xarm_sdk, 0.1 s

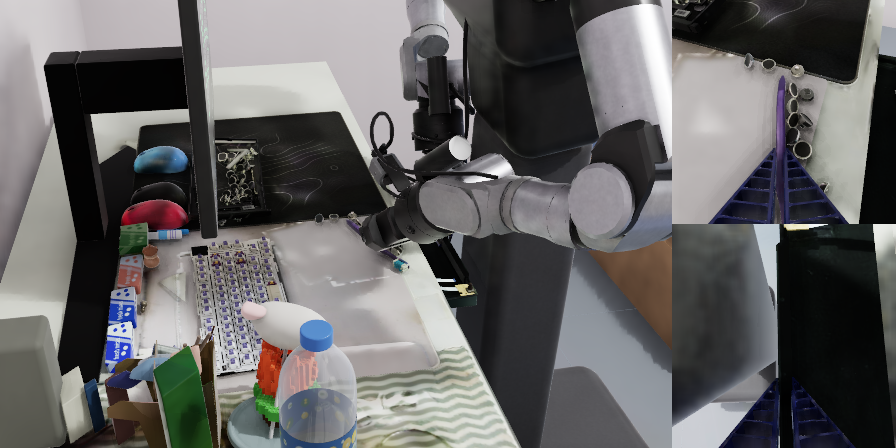R 37 -104 -49, 1 50 -86, 100 0 1, 12. L 181 -31 11, 27 -73 -63, -94 -34 -1, 9. Camera 444 1051 688, -16 -85 -50, -98 18 0
right.set_servo_cartesian([36.9, -103.6, -48.9, 179.5, -30.2, 90.1])
right.set_gripper_position(96)
left.set_servo_cartesian([180.7, -31.4, 10.6, -178.7, -51.1, -71.3])
left.set_gripper_position(71)

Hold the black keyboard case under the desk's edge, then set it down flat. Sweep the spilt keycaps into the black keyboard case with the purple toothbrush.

right.set_servo_cartesian([36.9, -103.5, -48.7, 179.5, -30.3, 90.1])
right.set_gripper_position(0)
left.set_servo_cartesian([157.0, -39.4, 10.6, -179.3, -50.9, -72.4])
left.set_gripper_position(0)
